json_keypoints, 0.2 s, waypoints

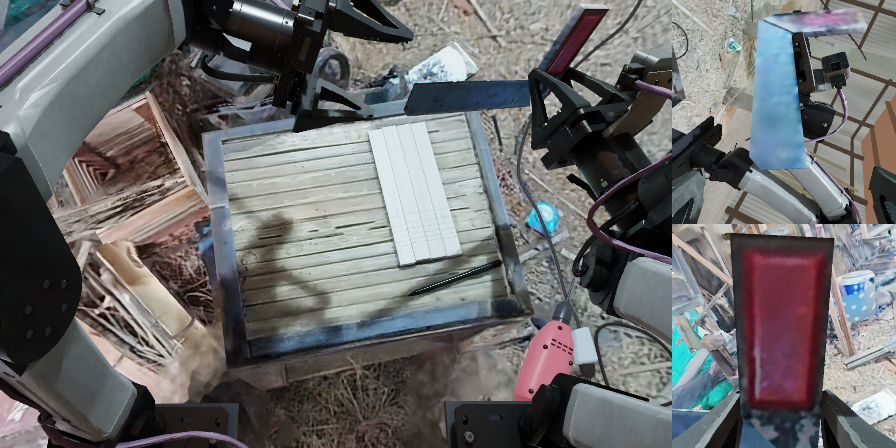R 354 -230 209, 93 38 -2, 34 -86 -38, 41. L 319 -38 269, -18 -94 -28, 24 -32 92, 89. Camera 2 -2 698, 36 1 -93, -1 -100 -1
{"right": {"points": [242.7, -274.9, 211.7, 343.3, -203.3, 221.0, 364.3, -255.8, 198.0]}, "left": {"points": [340.4, 75.0, 302.6, 332.4, -55.5, 318.8, 305.9, -20.9, 219.0]}}

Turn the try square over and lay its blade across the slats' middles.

{"right": {"points": [242.4, -273.1, 227.8, 348.9, -218.0, 239.2, 356.6, -235.2, 232.4]}, "left": {"points": [339.6, 47.1, 301.1, 321.3, -82.0, 321.2, 295.2, -47.5, 220.5]}}
